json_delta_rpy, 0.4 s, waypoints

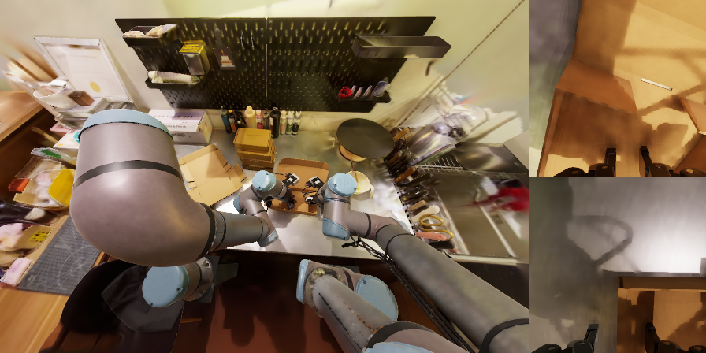R 337 -220 36, 14 -1 -99, 9 100 0, 44. L 365 -115 17, 13 -49 -86, 97 26 0, 23. Camera 76 1 748, 49 5 -87, 7 -100 -2

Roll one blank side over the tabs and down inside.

{"right": {"position": {"x": 0.0, "y": 0.0, "z": -2.0}, "rotation": {"roll": 0.1, "pitch": 0.2, "yaw": 0.1}, "grip": 0.00}, "left": {"position": {"x": -0.5, "y": 2.7, "z": -3.6}, "rotation": {"roll": 0.7, "pitch": 0.5, "yaw": 0.0}, "grip": 0.25}}
